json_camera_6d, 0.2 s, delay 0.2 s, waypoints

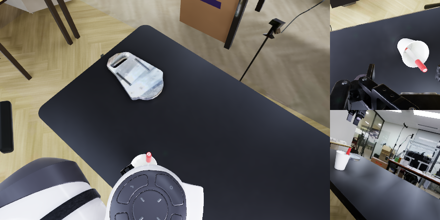R -45 202 518, -9 34 94, -60 -77 22, 89. Camera 838, 0 -45 -89
{"arm": {"position": [-0.045, 0.202, 0.518], "rotation": [-0.795, 0.542, -0.272, -0.600, -0.770, 0.217], "gripper": 0.089}}

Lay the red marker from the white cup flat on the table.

{"arm": {"position": [0.008, 0.185, 0.597], "rotation": [-0.829, -0.112, -0.548, 0.047, -0.990, 0.131], "gripper": 0.089}}
